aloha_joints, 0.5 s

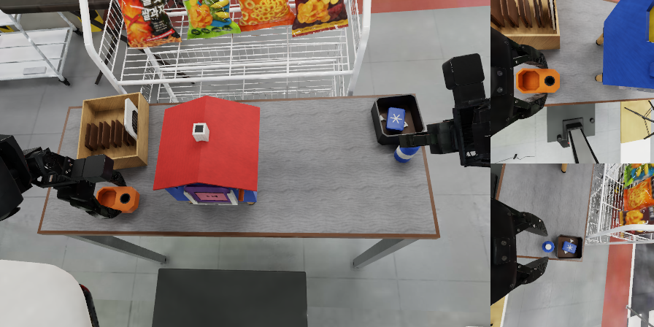R joints -50 -80 57 -91 -86 54 -4, 468 -484 119, 42 7 -90, 14 -99 -1, 58. L joints -58 59 -85 -111 14 41 -48, 379 217 34, -1 -26 -97, -100 4 0, 62. Camera 135 -192 839, 37 11 -92, 0 -99 -12
[-1.017, 1.034, -1.486, -1.929, 0.253, 0.723, -0.831, 0.67, -0.869, -1.399, 0.996, -1.592, -1.509, 0.941, -0.062, 0.62]

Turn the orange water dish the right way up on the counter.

[-0.994, 1.015, -1.496, -1.886, 0.244, 0.696, -0.813, 0.29, -0.868, -1.399, 0.996, -1.590, -1.506, 0.944, -0.062, 0.63]
